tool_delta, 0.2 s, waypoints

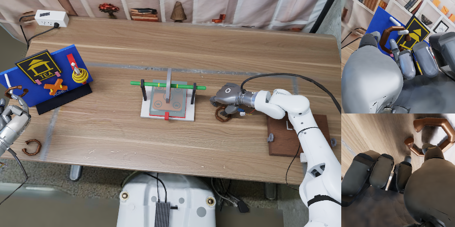R 206 1020 454, 2 100 4, 56 2 -83, 30, tips -61 -144 231, -59 -184 231, -28 -136 138, -7 -141 132, 7 -153 121. L -561 820 403, -44 -24 86, 89 0 46, 23, tips -63 150 220, -63 183 219, -32 148 126, -15 158 120, 5 161 111. Camera 1036, 0 92 39, 100 0 0

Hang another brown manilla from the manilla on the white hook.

R499499506499500500490t502496499i501504499 L498499476500499500503
